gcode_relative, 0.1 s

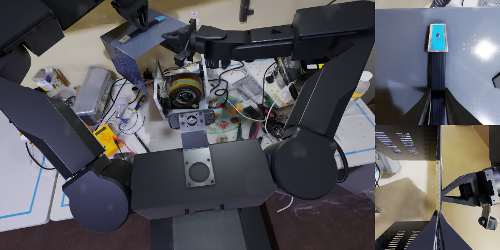R 544 44 329, 47 88 0, 2 -1 100, 1. L 596 112 341, 15 -19 -97, -77 -64 1, 18. Base. Camera -26 1 697, 54 2 -84, -10 -99 -9

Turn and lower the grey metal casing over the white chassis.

T1 G91 G1 X2.8 Y-8.7 Z-1.4 A-0.2 B0.1 C3.2 S0.0
T2 G91 G1 X-1.0 Y-6.2 Z-1.9 A-0.1 B0.5 C3.0 S0.0
